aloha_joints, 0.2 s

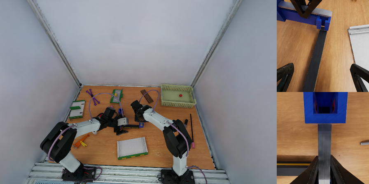R joints 37 111 81 -45 11 37, 354 -78 67, 31 0 -95, -2 -100 -1, 16. L joints -28 99 49 -5 36 41, 294 38 63, 13 -73 -66, -99 -17 -1, 92. Camera -51 -64 895, 63 2 -77, 3 -100 0
[-0.482, 1.727, 0.847, -0.079, 0.629, 0.720, 1.00, 0.652, 1.943, 1.419, -0.792, 0.195, 0.643, 0.17]

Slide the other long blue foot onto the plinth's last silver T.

[-0.482, 1.727, 0.847, -0.079, 0.629, 0.720, 1.00, 0.649, 1.949, 1.385, -0.770, 0.190, 0.640, 0.00]
